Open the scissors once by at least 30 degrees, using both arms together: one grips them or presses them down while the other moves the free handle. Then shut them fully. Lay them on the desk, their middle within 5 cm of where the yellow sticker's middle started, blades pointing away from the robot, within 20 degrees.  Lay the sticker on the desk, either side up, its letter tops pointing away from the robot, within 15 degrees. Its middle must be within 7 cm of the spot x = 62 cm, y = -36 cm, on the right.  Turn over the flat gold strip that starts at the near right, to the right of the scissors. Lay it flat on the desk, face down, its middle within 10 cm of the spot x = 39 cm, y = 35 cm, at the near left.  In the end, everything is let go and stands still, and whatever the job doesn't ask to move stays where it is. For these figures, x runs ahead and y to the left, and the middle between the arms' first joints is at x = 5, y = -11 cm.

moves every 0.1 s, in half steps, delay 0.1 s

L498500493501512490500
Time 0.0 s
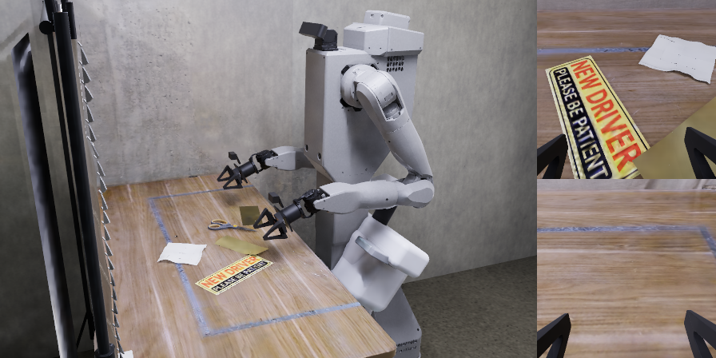C520 R448690765414539468465501594089e599675813 L489690647414539467465500594089e636675706

R503504499 L495498483500524481500
R503506499 L493490472497530478500
R503506499 L491482465495530479500
R503506499 L490486473497532478500
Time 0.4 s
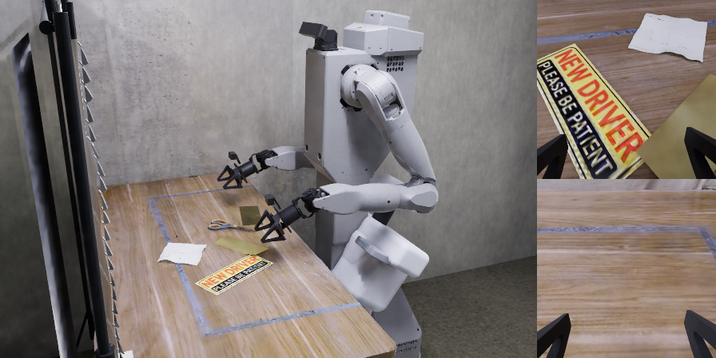C520 R448690765414539468465501594089e599675813 L489692646416552482480502598089e636676693

R503506499 L490488473497532478500
R503504499 L491490471497532478500
L494492468496532475500e482462347
L494492468497532473500e477450339
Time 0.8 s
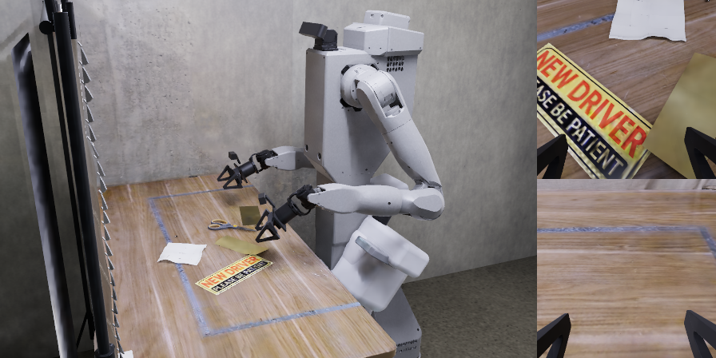C520 R448690765414539468465501594089e599675813 L488691643423563500502502600089e634673669

L494494470497536471500e470438332
L492494469498540470500e460424325
L493494461496542469500e452410318
L491492459490544469500e447394316
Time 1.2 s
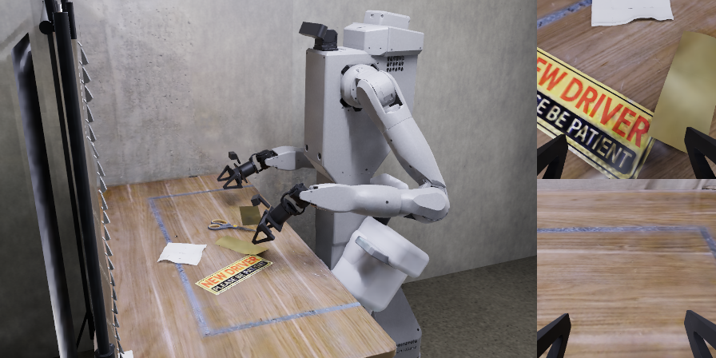C520 R448690765414539468465501594089e599675813 L487691641433573514520500598089e630666647

L493494455484546467500e440380317
L494494451480548467500e432368321
L495492447476550466500e423360328
L495492441473552467500e417356339
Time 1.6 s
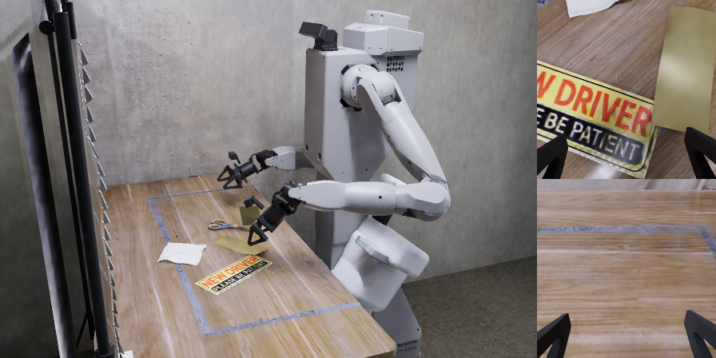C520 R448690765414539468465501594089e599675813 L486692640446581523539500592089e623655628

L495490437472554467500e409358355
L492490432469554468500e406368375
L494490428469556468500e403382396
L495492430468558465500e402396412
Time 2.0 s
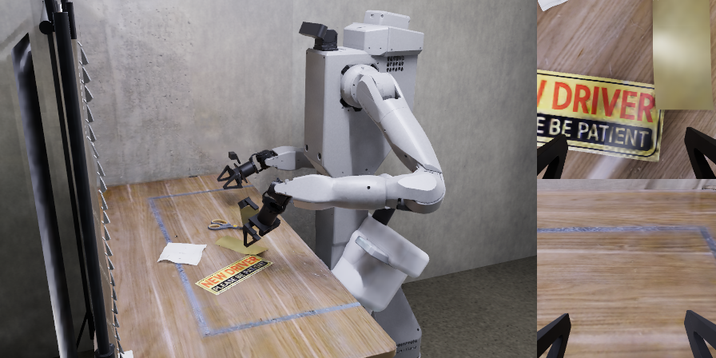C520 R448690765414539468465501594089e599675813 L485693638461589526557501582089e614643613

L496494427466560465500e397408425
L495494424465564466500e399418437
L493496423463566466500e400428446
L494496421463570472500e408438455
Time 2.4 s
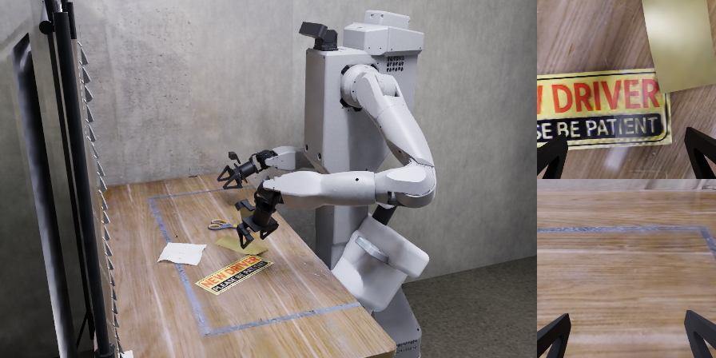C520 R448690765414539468465501594089e599675813 L484695636475593525572501570089e605636606

L494498421462574476500e415446464
L492500421463576478500e425454471
L491500425464576483500e433464478
L488500432467574486500e442472484
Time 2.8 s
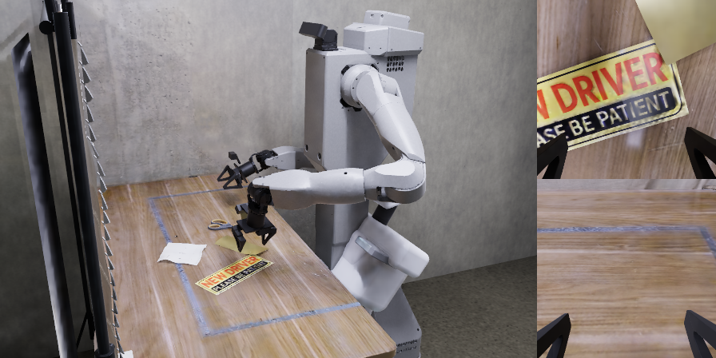C520 R448690765414539468465501594089e599675813 L484697631489597519588501547089e597632603

L487500442470568489500e451480489
L483500453476558496500e462488495
L481498470484544498500
L486502486492538499495
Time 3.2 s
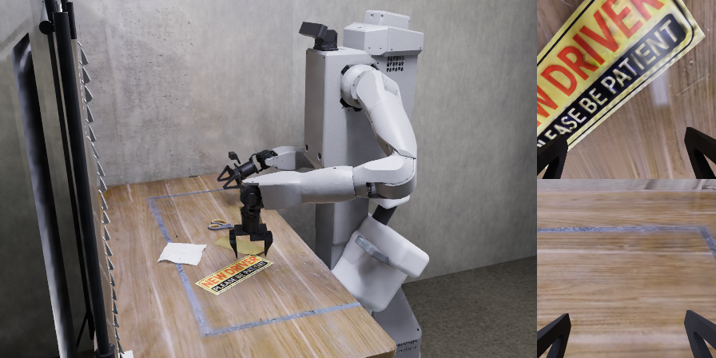C520 R448690765414539468465501594089e599675813 L483698620500600503600500508089e590628601

L492514493494538500495
L491514490497538501488
L492514487499538502490
L488512487501538503485
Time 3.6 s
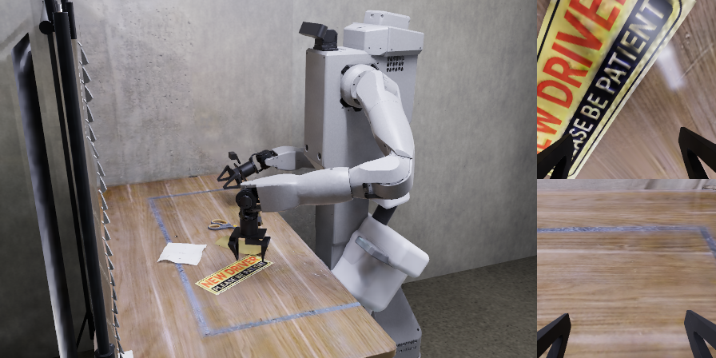C520 R448690765414539468465501594089e599675813 L483702619502600500598498480077e587628601

L489512488499538502491
L493514491499536502486
L493512495499530502490
L493510495499524502495
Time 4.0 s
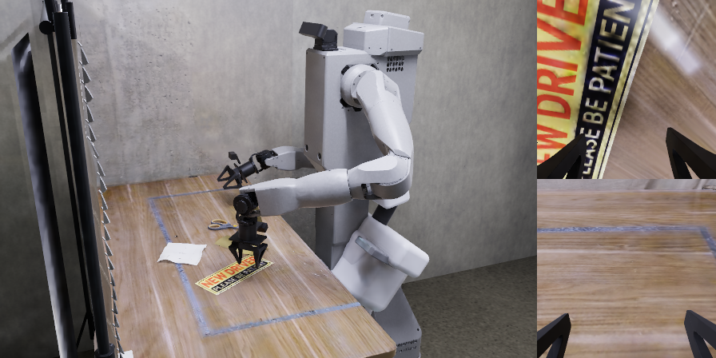C520 R448690765414539468465501594089e599675813 L482705616502600500589498455058e586628601

L491508495499524502491
L491508495501526503491
L493510495501526503495
L495504496499514502500
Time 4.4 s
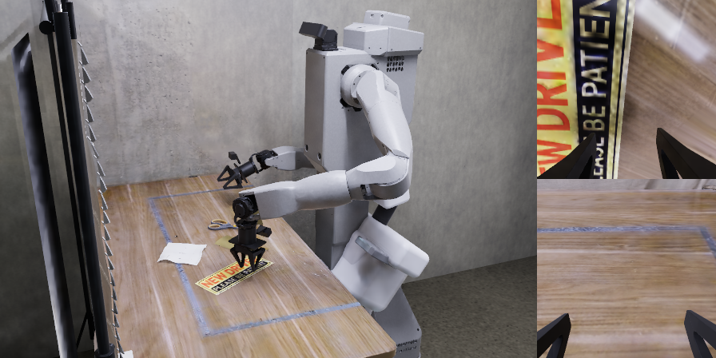C520 R448690765414539468465501594089e599675813 L481708615501600500580499440046e586628601

L496500499
L493496502
L495496502
L496496501
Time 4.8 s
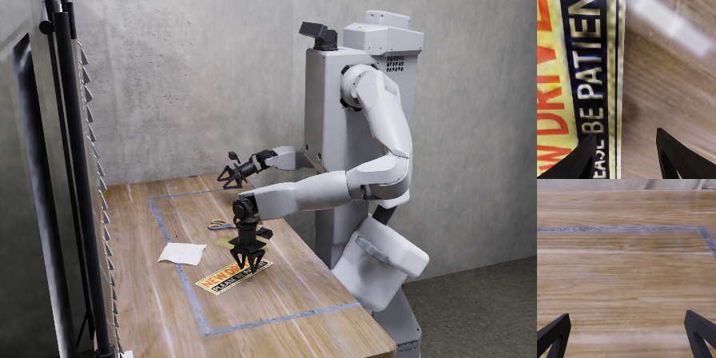C520 R448690765414539468465501594089e599675813 L481708615501600500577499437046e585628601

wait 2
L490502505500504500500
L484508509500508500500
L481512510502508501500
L490512509
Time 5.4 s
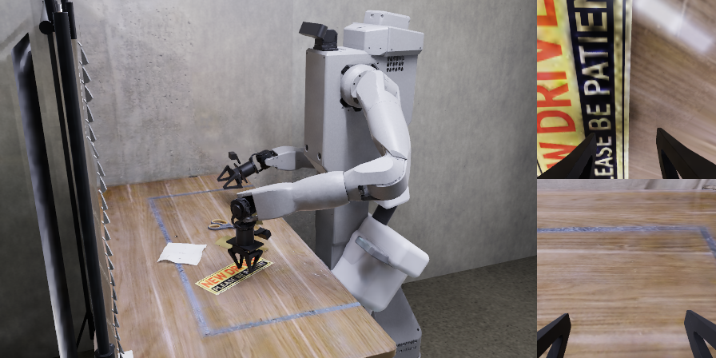C520 R448690765414539468465501594089e599675813 L479708615500600499576499435046e584629602

L499518504
L502522501
L502526501
L503524503
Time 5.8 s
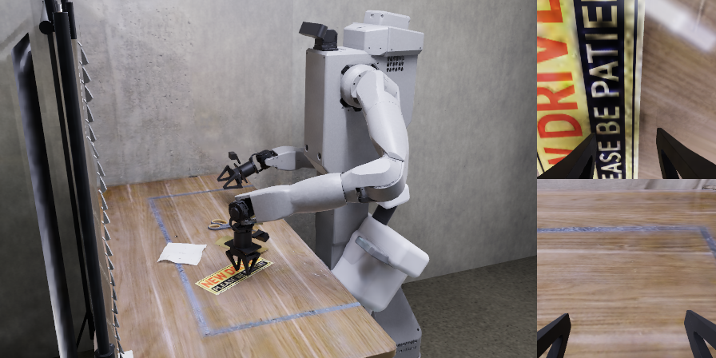C520 R448690765414539468465501594089e599675813 L477711616499600500575500434046e582631603

L505522504
L506518502
L506516500
L504514501501500498460
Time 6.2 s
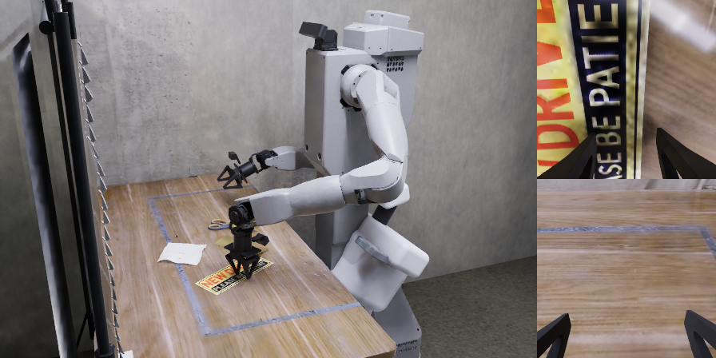C520 R448690765414539468465501594089e599675813 L477714616499600500575500434046e582632604

L506514502501500498460
L505510504501502498470
L505508504501502498490
L506508502501500498492
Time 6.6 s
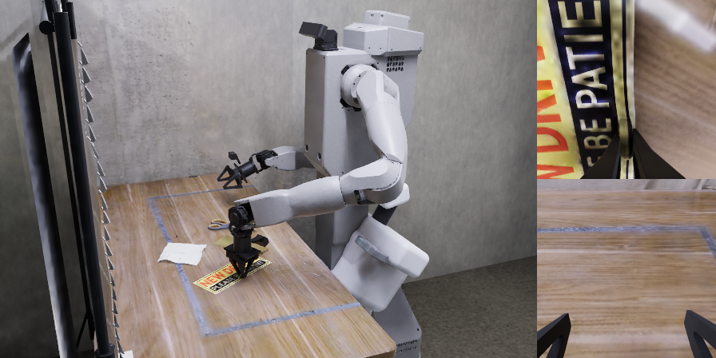C520 R448690765414539468465501594089e599675813 L477715616499600500575500434009e582632604

L508508503501500498492
L508508503501500498492
L506508502
L506508502
L505508504
L506508502
L500500500
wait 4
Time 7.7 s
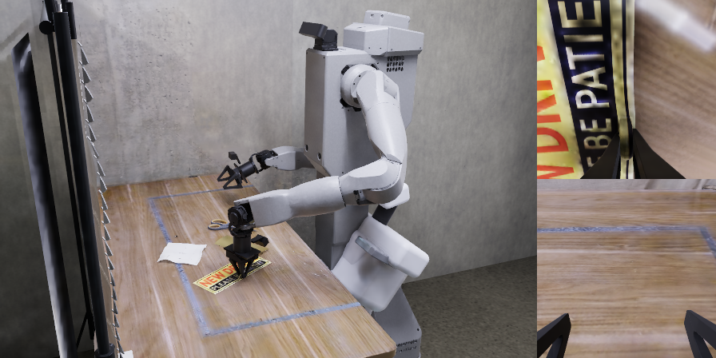C520 R448690765414539468465501594089e599675814 L477715616500600500574500433009e581632604

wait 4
R500488530499506502500 L486488480
R499478557500510506500 L471474462498496499492
R501476564500512506500 L465470456
R504482554499512504500 L475446476499494502492
R505480553497510503500e517488519 L483422494501494504492
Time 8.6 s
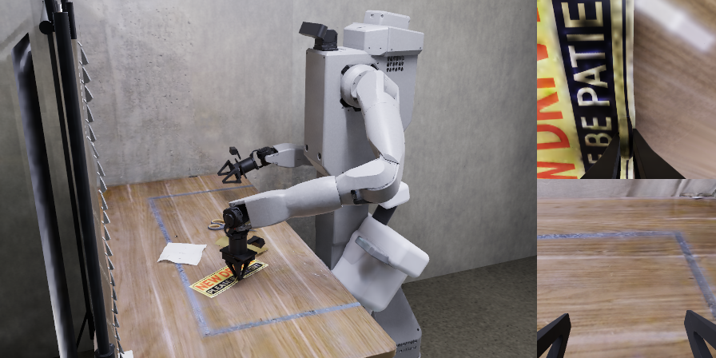C520 R447686775410536474471499596089e601674815 L474713611502600500576498435009e579632604

R503478556499510504500e515488524 L489412502501494504492
R502486541501508503500 L494436494
R502484541501508504500 L490440499497492501492
R502480547498508506500 L486434510498488499492
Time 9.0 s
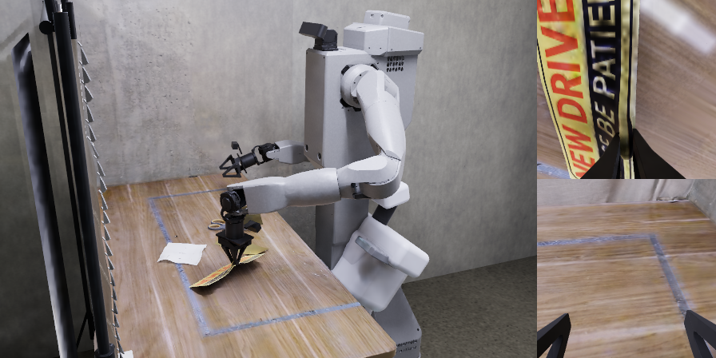C520 R447683785408533480478500598089e604672817 L471700612500600501578500437009e578628602

R501476564500512506500 L479422522499488502492
R503478565501512504500e513488517 L468420529501486504492
R503478556498512506500e512490519 L465424534499484504492
R503478556500510506500 L466432541499484502492
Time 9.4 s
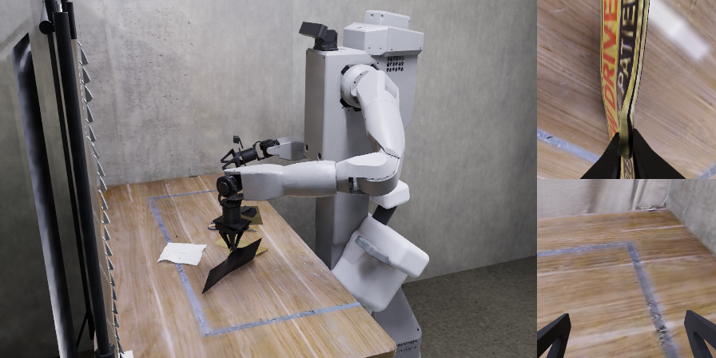C520 R447678796405529487486500599089e606671818 L469688615501600499584499446009e576626601

R501486539501506503500 L473454533501492503492
R500484540499508502500 L470462538502492505492e472480496
R502478549498510506500 L466460543501486504492e465478498
R501474562500512506500 L458450547501486504492
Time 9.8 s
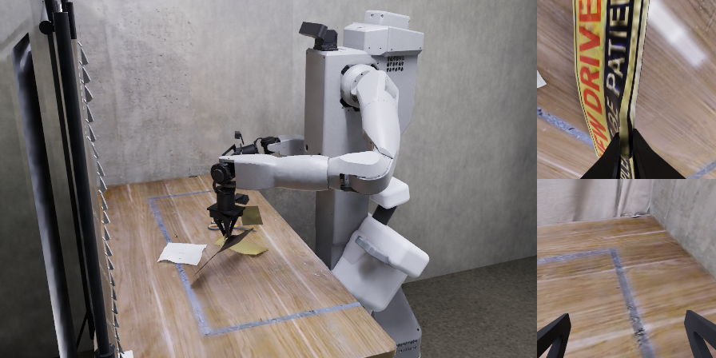C520 R447674806404526492492500600089e607670820 L465682624502600500588498453009e570625602

R504488536499506502500 L448450551501486509492
R504498508e504494512 L449466565503488510492
R503502497 L459480562504490508492e459492509
R501500496 L460486560502490507492e459488509
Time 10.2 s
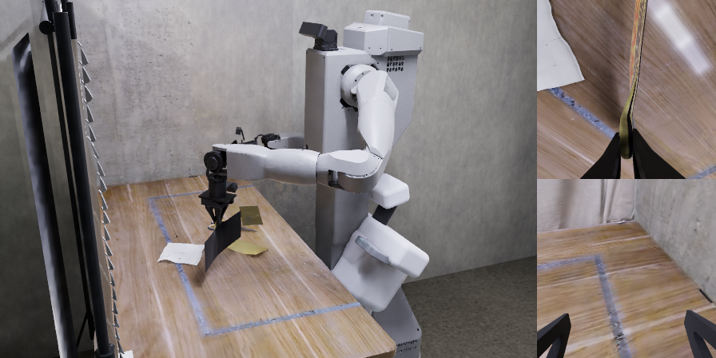C520 R448672812403525496496500600089e608669821 L456676634497600501592503462009e562625604

R500498500 L452480557501488509492
L446472557502488511492
L448480564503490510492
L451488565504488508492e450496521
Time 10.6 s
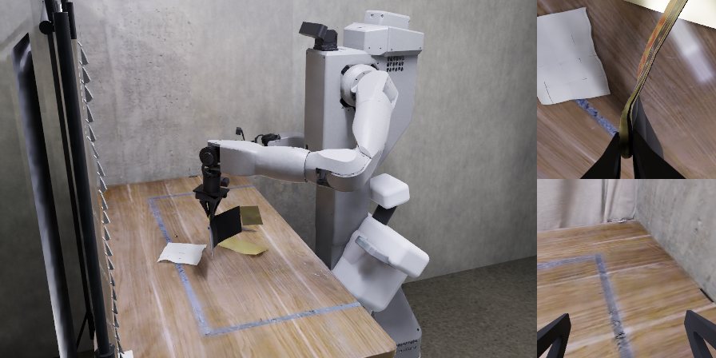C520 R448672812403525496496500600089e608669821 L449674646494600502595507469009e554625607

L453488562502488507492e451492519
L450480558501488509492
L447476560503488510492
L451484561503488510492
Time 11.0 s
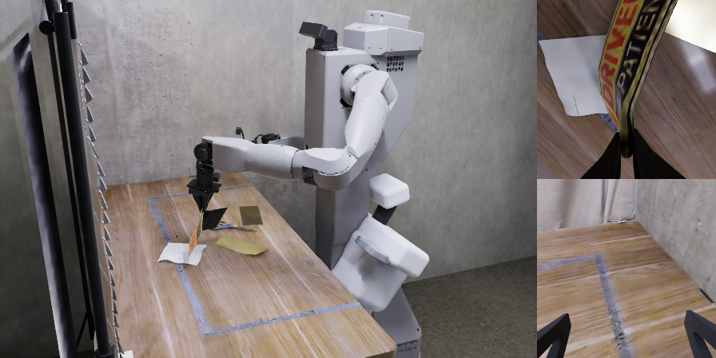C520 R448672812403525496496500600089e608669821 L442675656490600502597510477009e546626612

L452488564503488510492
L452488564501488509492e451494529
L453486562502488507492e451490529
L451480559502488507492
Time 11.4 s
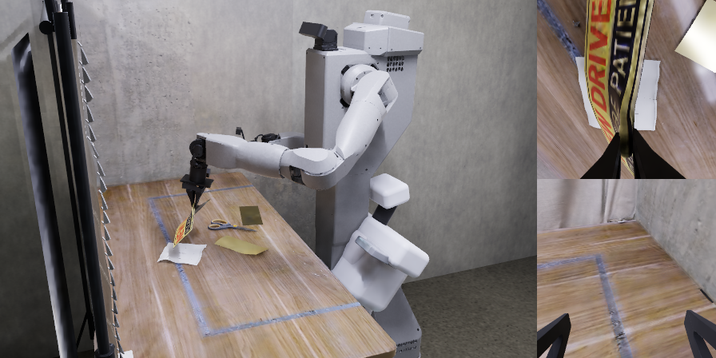C520 R448672812403525496496500600089e608669821 L432675670485599502598515486009e537628619

L448480562503488510492
L452488564503490510492
L454492564501490509492
L452494564501488509492
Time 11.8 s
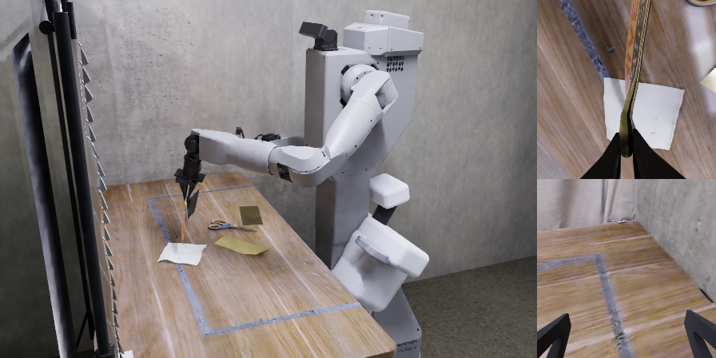C520 R448672812403525496496500600089e608669822 L423674682480598502598520495009e528629627

Re500498511 L452492564501488509492
Re500498511 L454494564502490507492e457498549
L454494564499490508492
L453492562499488508492
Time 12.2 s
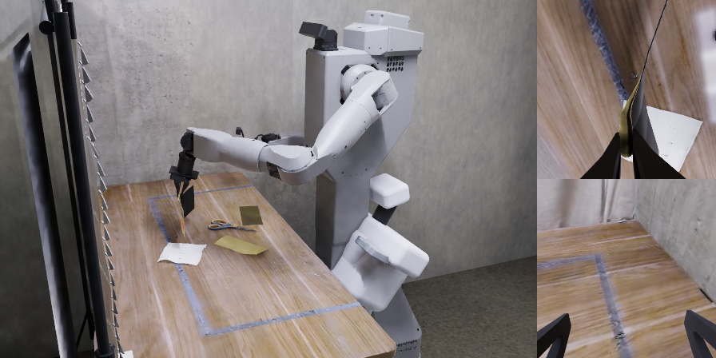C520 R448672812403525496496500600089e608669823 L415676694476597501597524503009e520630636

L452492564501490509492
L451494565501490509492
L455496562501488509492
L456496563501488509492e470516572
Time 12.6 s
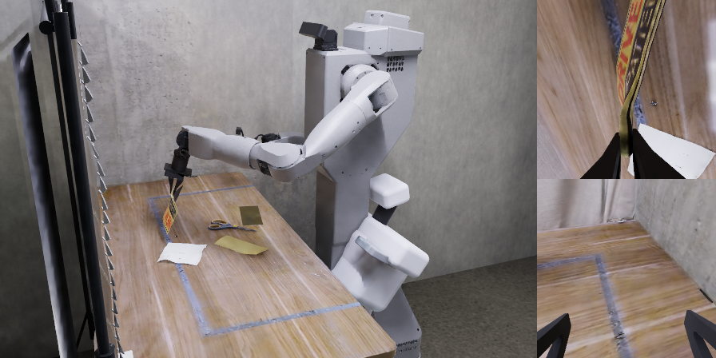C520 R448672812403525496496500600089e608669823 L406676706471596498595529510009e513631648

L456498565500490506492e473518577
L459502568502490507492
L464512570502490507492
L465512568502488507492
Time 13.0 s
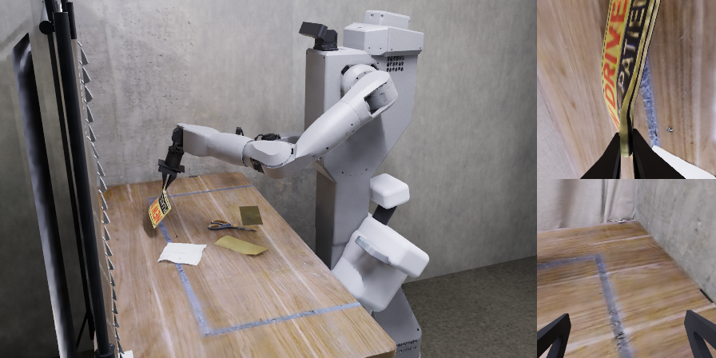C520 R448672812403525496496500600089e608669823 L397677717466594495592535517009e508633662

L468506561502488505492
L470510561504494506492e490516577
L469514563506498506492e496520577
L484518545505500504492
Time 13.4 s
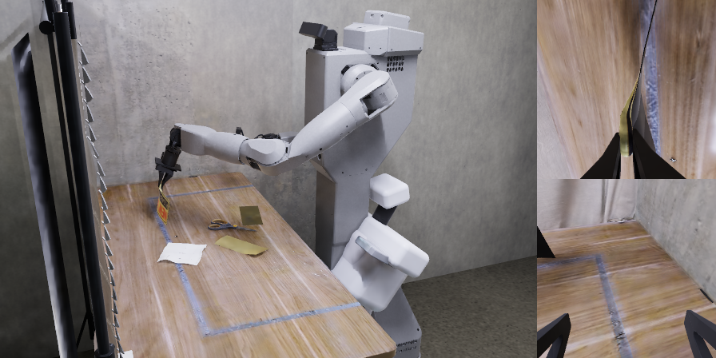C520 R448672812403525496496500600089e608669823 L390679729461592495589539524009e505635676

L495526551506502502492
L484522558506502506492
L486528557508498507492
L497530563509500505492
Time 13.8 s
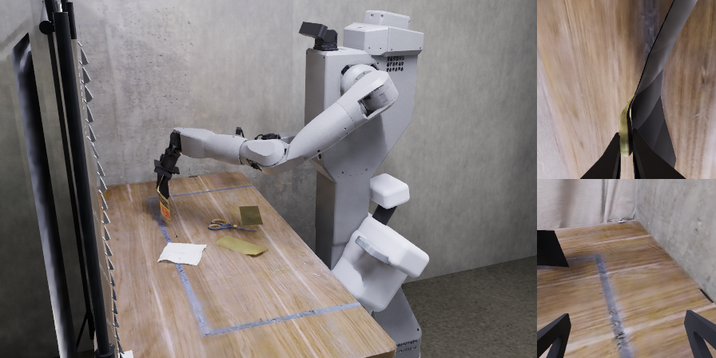C520 R448672812403525496496500600089e608669823 L387684738458591497587542525009e505638686

L521528560508502496492
L536522553506500489492
L552518538505498487492
L567520532503498484492
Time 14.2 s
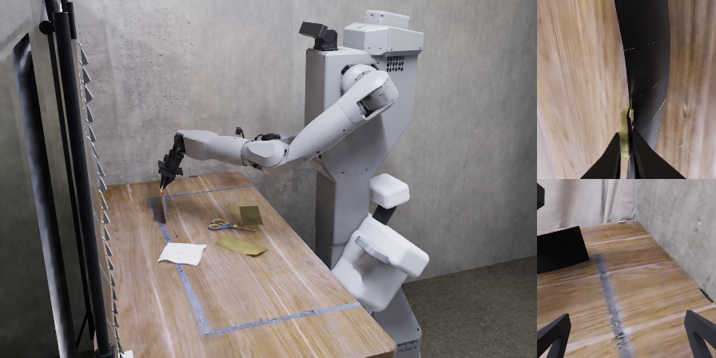C520 R448672812403525496496500600089e608669823 L390688748458591500588541526009e506641693

L577528529505498480492
L576528525505498480492e524530493
L574536520507498481492e529536496
L575548522509498482492
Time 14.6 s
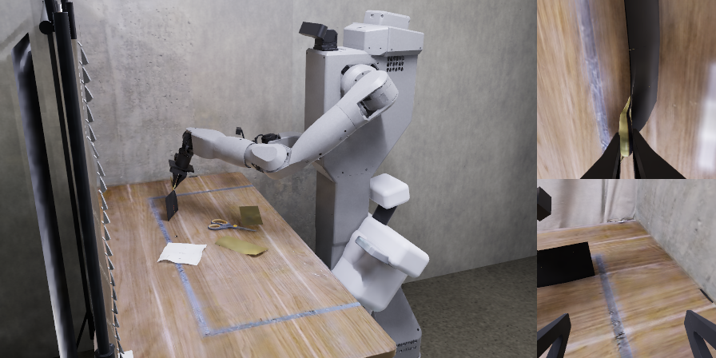C520 R448672812403525496496500600089e608669823 L401689755465594501590534526009e509645692

L579560522512500479492
L586574520513500475492
L585590517512500472492
L582602514509500469492e545548518
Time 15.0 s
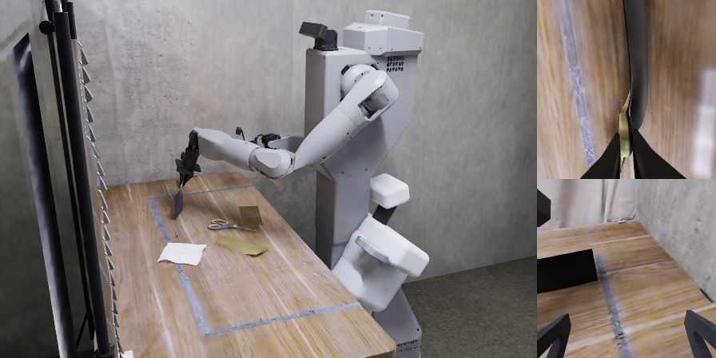C520 R448672812403525496496500600089e608669823 L407689759465593505591533527009e513649692

L585610513507500469492e545548522
L584610515507500469492
L585616513506500466492
L500500500500500500492
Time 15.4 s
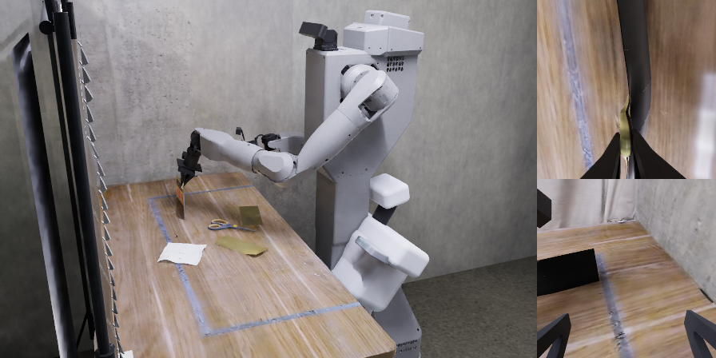C520 R448672812403525496496500600089e608669823 L408689760464593506590533528009e515652694

L500500500500500500492
L511516498
L508514494
L508514496
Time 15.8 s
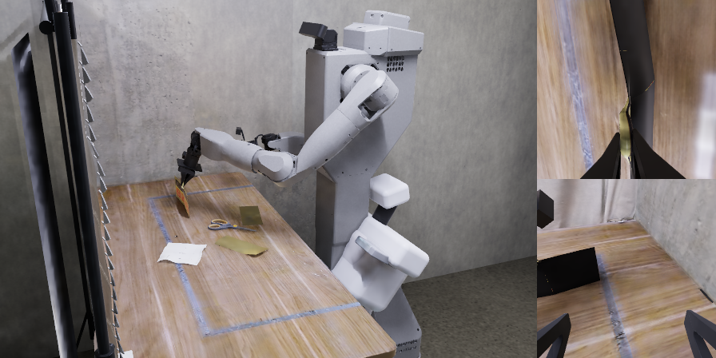C520 R448672812403525496496500600089e608669823 L408690761463593506590534527009e515652694

L519514500501502492492
L531516502501504490492
L537516505502504488492
L533518503502502488492
L528518499502502488492e516518508
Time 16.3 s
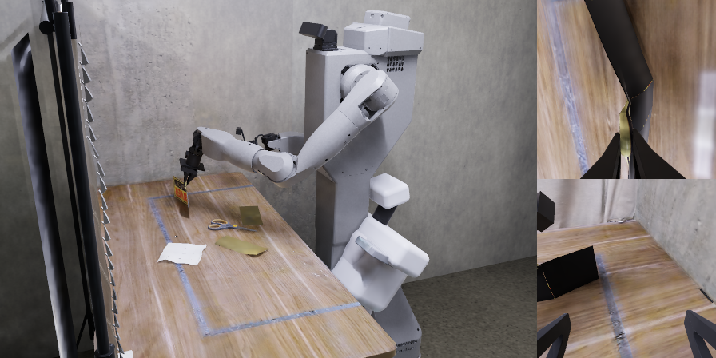C520 R448672812403525496496500600089e608669823 L411690763466594507592532525009e515652694

L522518497501500490492e519520513
L523522502501500492492
L528520506503502492492
L530520504501502490492
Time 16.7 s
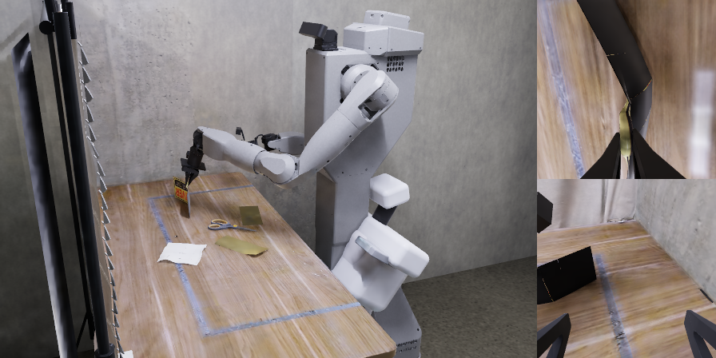C520 R448672812403525496496500600089e608669823 L413690763468594508592529524009e517654695

L529522502501502490492
L524522498501502490492e514514507
L518522496501500490492e514514507
L516522497501498492492
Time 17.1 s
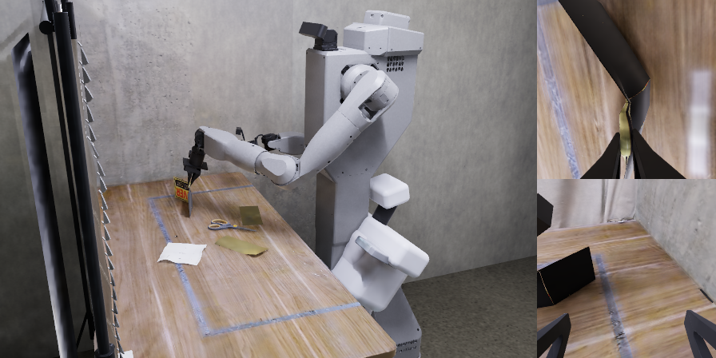C520 R448672812403525496496500600089e608669823 L415690764470595509593528523009e518654695

L516520497501500492492
L516522497501500492492
L516522497501498492492
L517522495501498492492
L516522497501500492492
R490512486484496497491 L514522496500500494492
R482524472470492494491 L515522495500498494492
R475530468465492492485 L516520497501498492492
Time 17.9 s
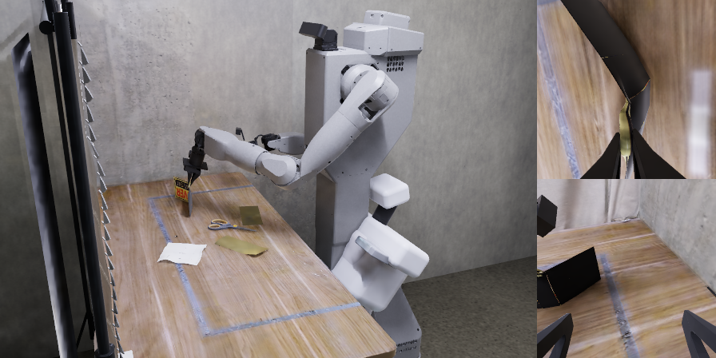C520 R447673810404526492493507600082e607669822 L415690764470595509593528523009e518655696

R475528470465494492490 L516522497501500492492
R475528468465494492485 L515522495500500494492e515514512
R475528468465494492490e468518489 L515520495500498494492e516516514
R473530469463492491484e466518494 L517522500501498492492
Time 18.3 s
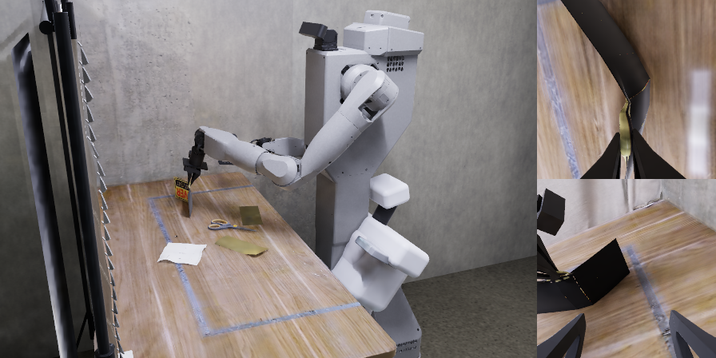C520 R443679803406528479489533594062e602673817 L415690764470595509593528523009e519655697

R475530470465492492490 L513520498503500492492
R473526469465492492485 L513520498503500492492
R471524468465492492490 L513520498500500494492
R472526465465492492485e462516489 L513520498500500494492
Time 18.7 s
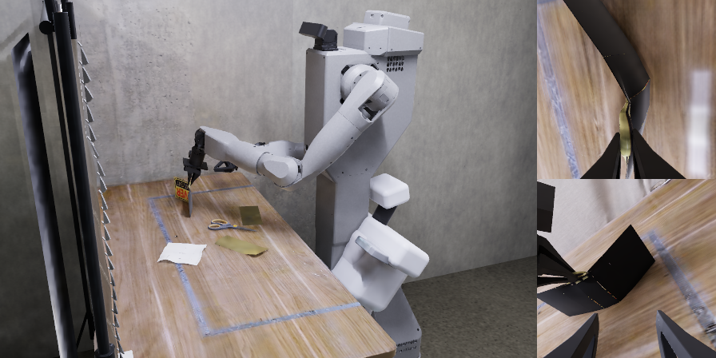C520 R438685797410527466486557581041e596676815 L415690764470595509593528523009e519656698

R472526465465492490491e462516493 L513518498500500494492e512512513
R471526462469490485491 L514520496501500490492e512510515
R467522463473488482495 L515520499502500488492
R463518459471488481492 L513520498503502486492
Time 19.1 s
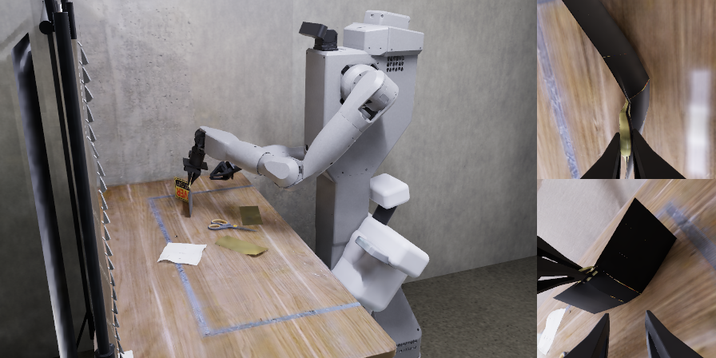C520 R434692789416526453488576564026e588679813 L415690764470595509593527523009e520657700

R462518459471488481495e440516506 L514520496503502486492
R463520461473488480492e440512519 L514520496503500486492
R465520462475486481495 L514520496503500486492
R461516467473488480493 L516518497503502484492
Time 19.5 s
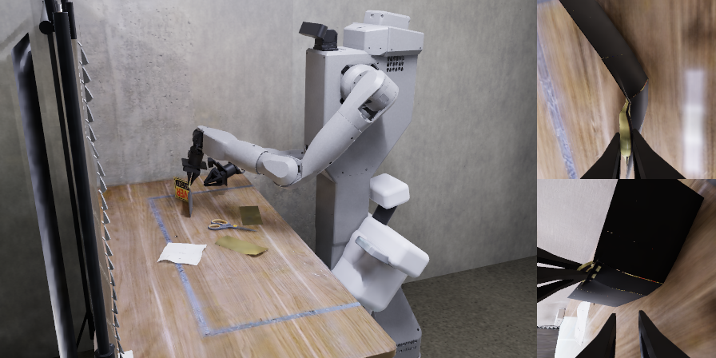C520 R428696781425527440496589546016e577682812 L415690764474596510594523523009e519656701

R461514461471488479495e435508517 L516520497503502484492
R463514455473488482495e436504530 L516520497503502484492
R467516463478488484500 L516518497503500484492
R470512494489496490500 L517518495503500486492
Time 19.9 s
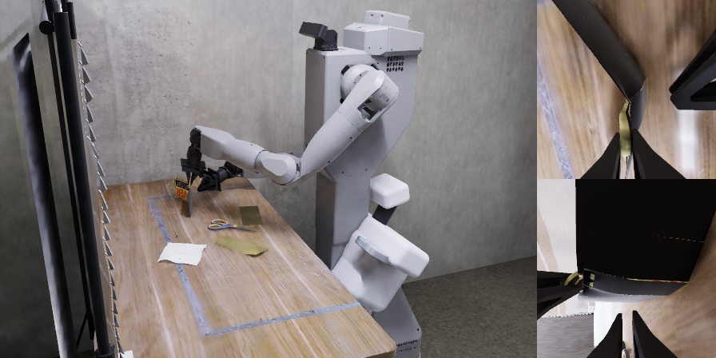C520 R423699771434524429504596528008e567684814 L415690764478597511596519522009e518654701

R472496484494498498500e468496537 L517522495502500488492
R480494474e471492553 L517524495501500490492
R480502480 L516524497501500490492e496498488
R480500508 L517524495501500490492e496496486
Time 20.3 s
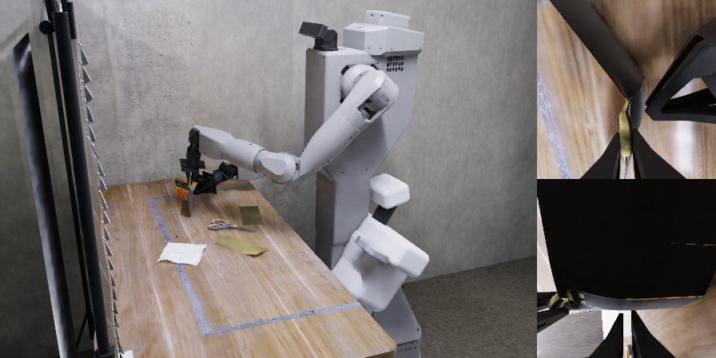C520 R419701767438523425509597523006e560683819 L415690764480597512596517522009e517654701

R484496498e481492536 L514524490501500490492
R482494491e479490541 L517526489501500490492
R482496496 L520528492502500488492
R482494496 L522528497502500488492
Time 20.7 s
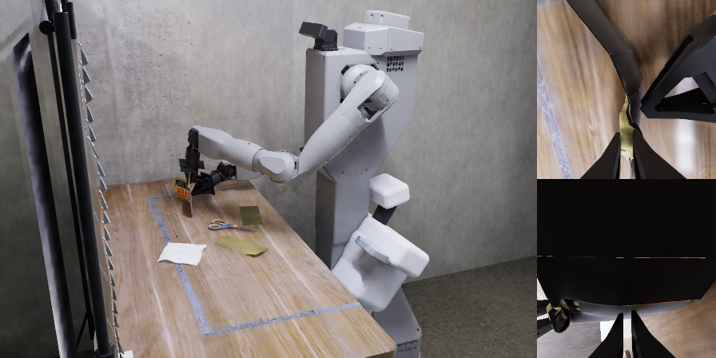C520 R417702766438524426509597524006e557682825 L414690764480597512596517522009e516653700

R478494490 L524530498502500488492
R476492489e478496515 L524532498502500488492
R481492493e481494519 L528530499502500488492
R488492498 L533530503503502484492
